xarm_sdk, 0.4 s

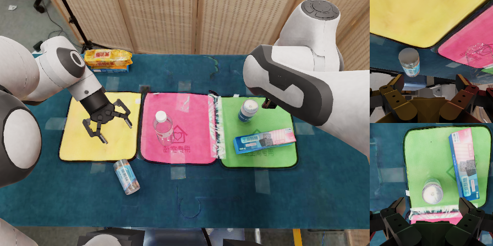R 534 -215 191, 0 0 -100, -100 -2 0, 85. L 384 246 106, -57 -52 -64, 64 -77 4, 85. Camera 154 0 849, 36 4 -93, 9 -100 0
right.set_servo_cartesian([534.0, -215.2, 190.8, -179.8, 0.1, -88.7])
right.set_gripper_position(847)
left.set_servo_cartesian([384.1, 246.4, 105.8, 176.2, 50.4, 37.0])
left.set_gripper_position(846)

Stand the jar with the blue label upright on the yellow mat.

right.set_servo_cartesian([533.9, -215.1, 190.6, -179.9, 0.2, -88.6])
right.set_gripper_position(850)
left.set_servo_cartesian([329.3, 247.8, 101.0, 178.8, 40.2, 34.7])
left.set_gripper_position(850)
